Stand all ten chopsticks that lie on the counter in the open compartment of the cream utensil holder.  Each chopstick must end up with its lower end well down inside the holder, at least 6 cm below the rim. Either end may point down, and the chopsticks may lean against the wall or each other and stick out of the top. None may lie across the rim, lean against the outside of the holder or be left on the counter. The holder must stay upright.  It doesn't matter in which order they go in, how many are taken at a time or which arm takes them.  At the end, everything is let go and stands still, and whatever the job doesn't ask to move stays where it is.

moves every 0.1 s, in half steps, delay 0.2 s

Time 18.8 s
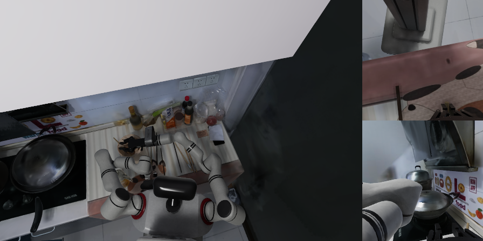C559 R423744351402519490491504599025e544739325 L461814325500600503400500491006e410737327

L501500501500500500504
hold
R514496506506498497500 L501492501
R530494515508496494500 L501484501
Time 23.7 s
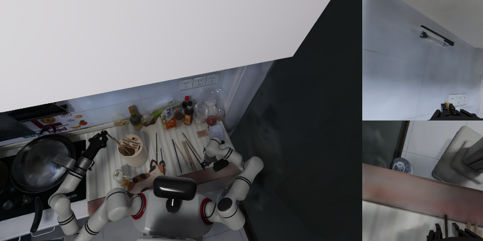C559 R550805342502600496414499449025e593728319 L417704354536496593591480464007e400744240

R489530494 L524614499
R493524496 L527612499
R497520497 L524608499
R500514500 L517588497
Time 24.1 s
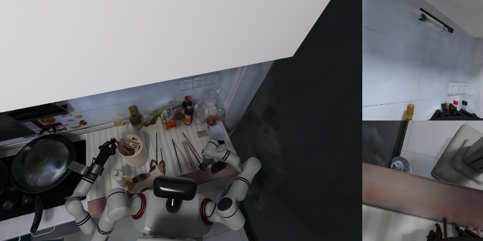C559 R548811341501600496414499449025e592732318 L422729353537497593591482463006e418760242

R499510499 L514568497
R499504499 L510540499
L506520500e503488480
L501508499e491484477
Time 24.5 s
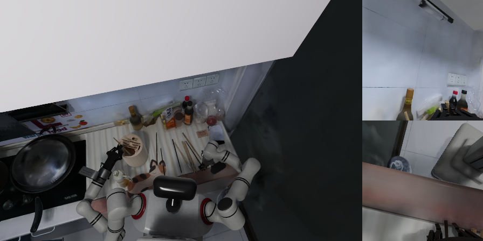C559 R548813341501600496414499449025e592733318 L425743353537496593591481463007e431766243

L496504499
hold
hold
hold
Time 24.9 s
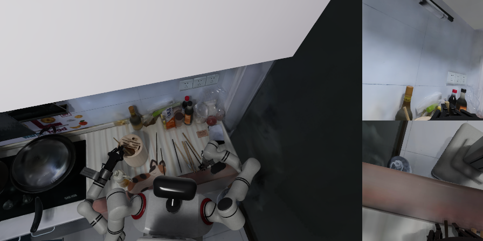C559 R548813341501600496414499449025e592733318 L426744353537497593591480463007e431764241

R499502499499500499494 L499500501500500500520
R499504499499500499494 L499500501500500500520
R499504499500498500489 L493492499500502503514
R496504496499498501489 L487486496499504504500e460474480
R496504496499500501491 L480474492500506508500e439466479
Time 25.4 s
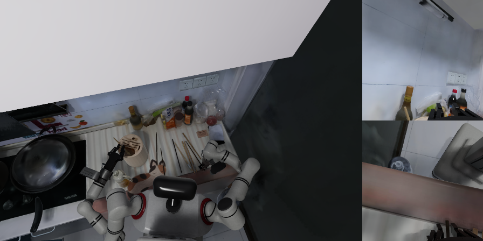C559 R548813342502600496414500449017e591733318 L425744353537497593591481463025e428763240

R497504497499500501493 L473470490499508513500
R496484499499500501495 L472468492500510514500
R494462500499502501495 L480470492500512514500
R469432506497510506495 L486476494500512514500
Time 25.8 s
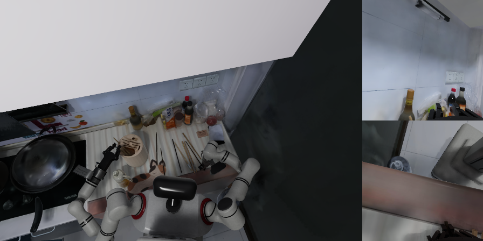C559 R548813341502600495414499449005e591733318 L421739351541500591590486459025e419758238

R446414503493516510500 L489482494500512514500
R419404504487522516504 L490486496500510514500
R404404503484530518500 L492488497500510514500
R391406502482532521500 L493492496500510514500
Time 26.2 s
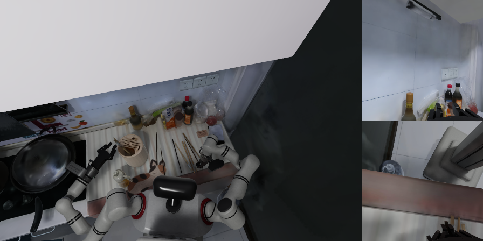C559 R538797341494599489409490461005e586726323 L417734350549505587587496452025e407752240

R390410500479534524500 L493494496500510514500
R388410504477538525500 L493498499500512511500
R388410504477538525500 L493500499500512511500
R390410503477538525500 L494502497500510514500
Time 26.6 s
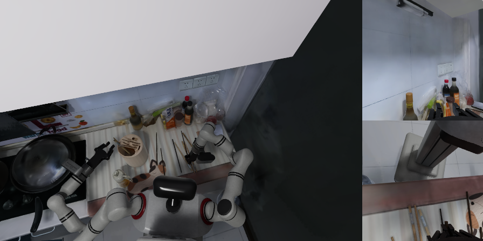C559 R518781342476595480405473487005e578720328 L415733350553509584584503446025e401748243

R391408504477540525500 L494502497500510514500
R394406507476540527500 L494504497499510513500
R394404507476538527500 L493504499499510513500
R395404509475538526500 L493506499500512514500
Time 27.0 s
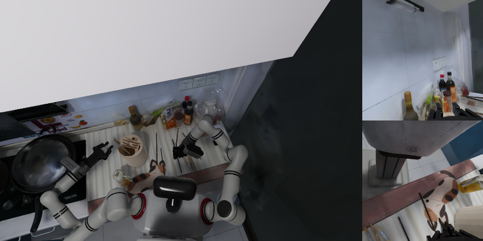C559 R496762343452584475413457523005e570716331 L413733349558514580580511441025e395745247

R397402507475538526500 L493508499500512514500
R400402507473536524500 L493508496500510514500
R400400507475532523500 L493510496499510513500
R397402507473530521500 L492510497499512513500
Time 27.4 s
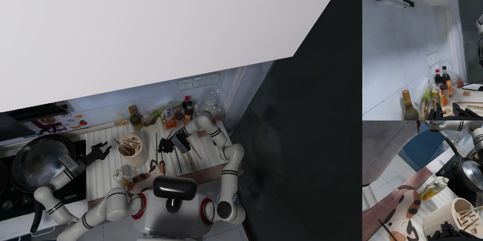C559 R472740346429567478437452560005e563712332 L411734349562520575573519434025e390741251

R395402506472528523500 L492510497500512514500
R394406504470526521500 L492508497499510513500
R391408504470524521500 L490508496499510513500
R387412503466524523500 L490508496500512514500
